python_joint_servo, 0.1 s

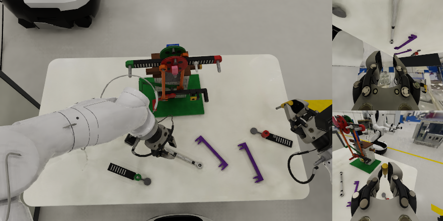R joints 85 -7 -123 -116 -13 1 -34, 452 -315 261, 87 49 -4, 49 -87 0, 13. L joints 161 74 -127 -86 -147 44 -11, 377 25 114, -24 -45 -86, 87 -49 1, 30. Camera 186 53 897, 39 -2 -92, -6 -100 0
right.servo_j([1.485, -0.115, -2.155, -2.027, -0.219, 0.018, -0.601])
right.gripper.move(0.013)
left.servo_j([2.809, 1.295, -2.223, -1.495, -2.570, 0.773, -0.190])
left.gripper.move(0.030)

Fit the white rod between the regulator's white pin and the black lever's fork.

right.gripper.move(0.000)
left.servo_j([2.831, 1.384, -2.143, -1.428, -2.583, 0.732, -0.268])
left.gripper.move(0.028)
